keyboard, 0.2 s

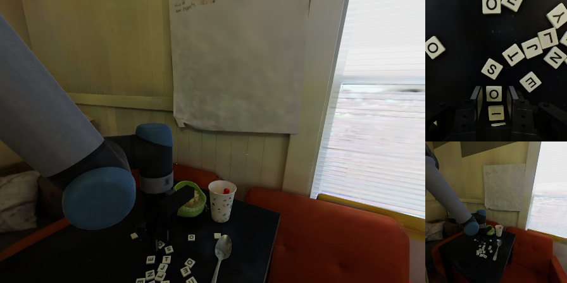R -123 378 385, 0 100 0, -52 0 -85, 29. Camera 400, 1 26 96, 100 -4 0

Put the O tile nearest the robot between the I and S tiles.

> r18 z16
